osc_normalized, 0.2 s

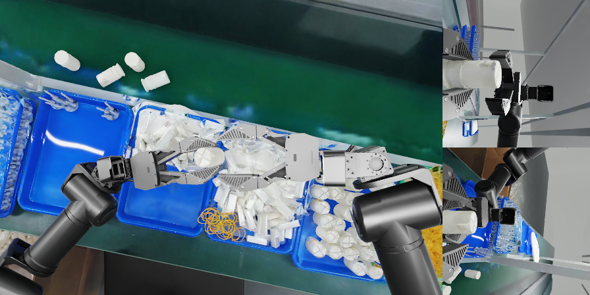R 425 -189 341, 0 95 -31, 100 2 6, 63. L 427 -173 290, 19 -95 27, -98 -18 3, 39. Camera 424 -180 920, 3 -1 -100, -1 -100 1

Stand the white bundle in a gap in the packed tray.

[-0.040, -0.121, -0.041, -0.164, -0.011, -0.013, -0.20, -0.041, -0.069, -0.097, 0.220, 0.009, -0.045, 0.55]
